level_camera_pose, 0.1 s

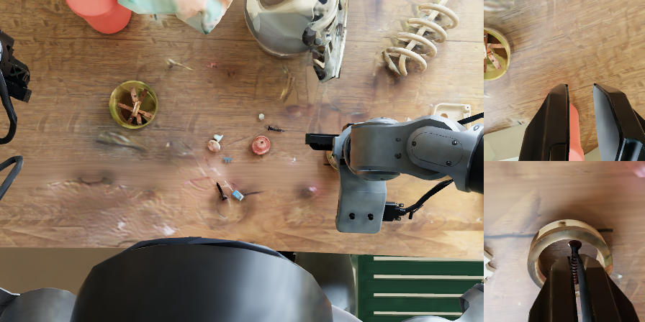R 128 677 34, 0 100 -1, -100 0 7, 2. L -249 563 115, -1 100 -1, -93 0 36, 14. Camera 705, -1 100 4, 100 1 0
R532669259500600499400500507002 L438641279499600499407500536014

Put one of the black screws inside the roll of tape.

R532671259500600500400500508017
